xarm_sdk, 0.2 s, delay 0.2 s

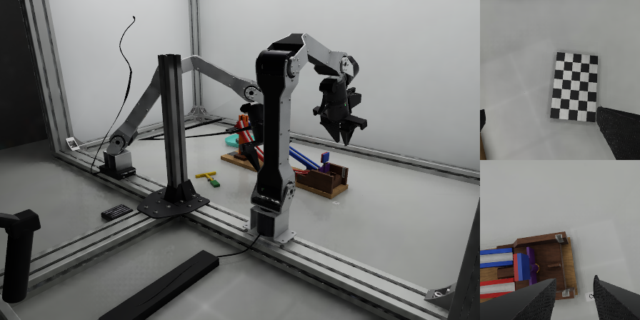R 353 -299 181, 38 -5 -92, -22 -97 -4, 30. L 260 -123 85, -11 -43 -90, -92 39 -7, 87. Camera -594 -693 500, 72 59 -36, 63 -78 0
right.set_servo_cartesian([353.0, -298.7, 181.3, -177.3, -22.6, -14.0])
right.set_gripper_position(286)
left.set_servo_cartesian([259.9, -123.0, 84.5, -175.2, -26.0, -115.4])
left.set_gripper_position(845)

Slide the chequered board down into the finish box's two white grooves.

right.set_servo_cartesian([351.9, -298.7, 180.9, -177.1, -22.3, -13.9])
right.set_gripper_position(292)
left.set_servo_cartesian([245.7, -116.7, 88.3, -178.0, -22.1, -117.8])
left.set_gripper_position(848)
